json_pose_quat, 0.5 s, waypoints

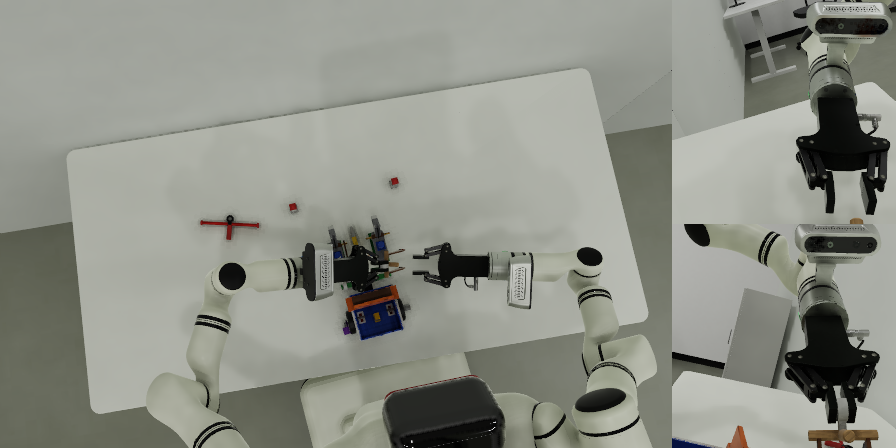R 300 -103 140, 27 96 -11, 94 -24 26, 25. L 314 -25 168, -9 -88 -46, -94 23 -26, 8. Camera 222 81 1385, 16 -3 -99, -25 -97 -1
{"right": {"position": [0.300, -0.103, 0.140], "rotation": [0.328, -0.531, -0.523, -0.580], "gripper": 0.025}, "left": {"position": [0.314, -0.025, 0.168], "rotation": [0.329, 0.474, -0.712, 0.400], "gripper": 0.008}}

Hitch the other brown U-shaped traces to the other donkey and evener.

{"right": {"position": [0.303, -0.077, 0.157], "rotation": [0.332, -0.526, -0.524, -0.582], "gripper": 0.026}, "left": {"position": [0.312, -0.026, 0.168], "rotation": [0.330, 0.472, -0.713, 0.399], "gripper": 0.000}}
